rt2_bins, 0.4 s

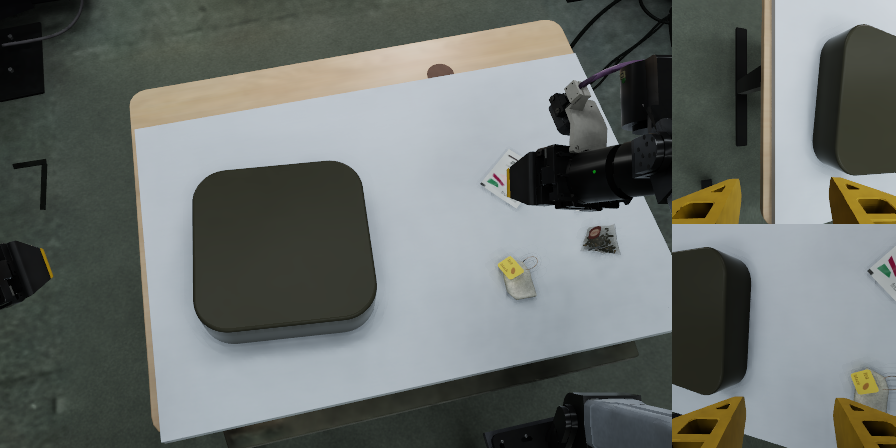R 292 -295 210, 41 38 -83, -3 -90 -43, 41. L 301 305 213, 41 -37 -83, 1 -91 41, 40. Camera -3 8 852, 41 -9 -91, -21 -98 0

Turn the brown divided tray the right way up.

0 136 150 102 164 137 133 227 139 110 102 92 138 125 225
